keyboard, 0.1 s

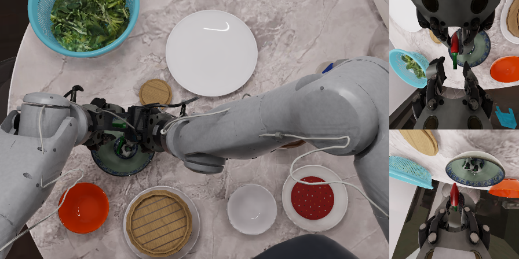R -130 1025 238, -62 73 29, -14 26 -95, 19. L -175 990 235, 28 93 24, -11 28 -95, 40. Camera 1153, 0 98 22, 100 0 0

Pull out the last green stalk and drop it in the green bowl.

R> x15 L> r1 x40
